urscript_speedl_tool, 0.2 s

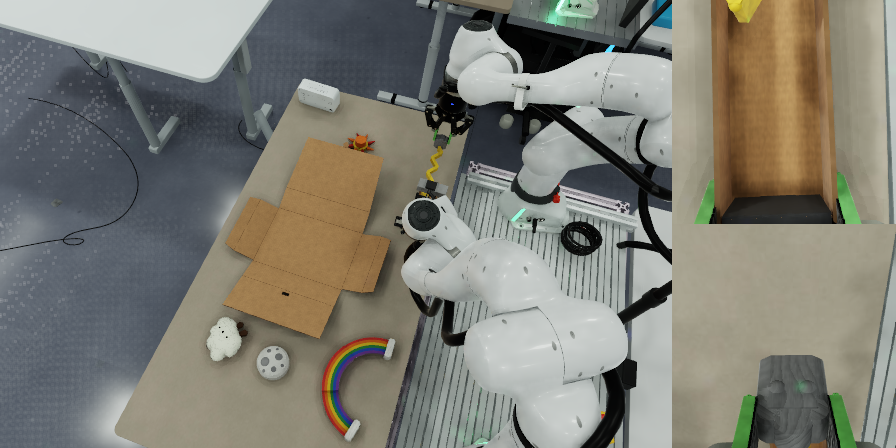R 311 1052 917, -5 99 -12, 94 1 -34, 38. L 236 1149 662, 14 89 43, 96 -1 -29, 56. Camera 1169, 0 86 51, 100 0 0

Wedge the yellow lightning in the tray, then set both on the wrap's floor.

speedl(in_tool([-0.060, 0.015, 0.014, -0.06, 0.12, -0.22]), a=5) # right
rq_move(254) # right
speedl(in_tool([0.000, 0.000, 0.000, 0.00, 0.00, 0.00]), a=5) # left
rq_move(211) # left
